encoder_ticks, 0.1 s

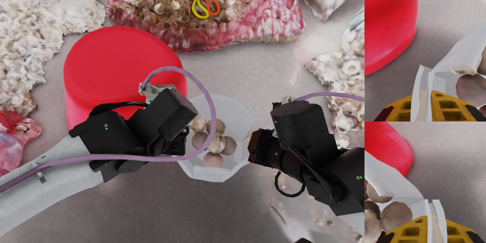R joints 28 58 64 -59 10 39, 241 -203 327, 61 12 -78, -16 -95 -27, 3. L joints -55 93 88 -51 -16 -46, 271 -15 321, 53 -30 -79, -16 -95 25, 3. Camera -4 5 870, 48 -8 -88, -4 -100 6
2370,2704,2771,1379,2165,2494,3,1419,3102,3049,1470,1870,1527,3

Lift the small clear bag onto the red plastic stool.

2424,2851,2971,1339,2237,2551,0,1518,3108,3175,1388,1943,1649,0
